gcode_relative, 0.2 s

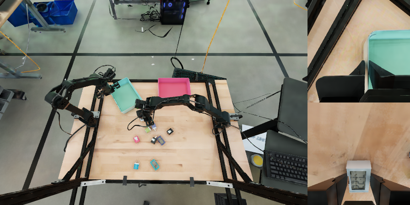R 45 82 14, -11 31 -94, -95 -30 1, 32. L 231 351 49, 17 6 -98, 55 -83 5, 3. Camera -251 6 929, 42 1 -91, 1 -100 -1

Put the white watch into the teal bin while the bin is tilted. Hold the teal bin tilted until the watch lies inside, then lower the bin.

T1 G91 G1 X0.0 Y0.0 Z0.0 A0.0 B0.0 C0.0 S0.0
T2 G91 G1 X0.0 Y0.0 Z0.0 A0.0 B0.0 C0.0 S0.0
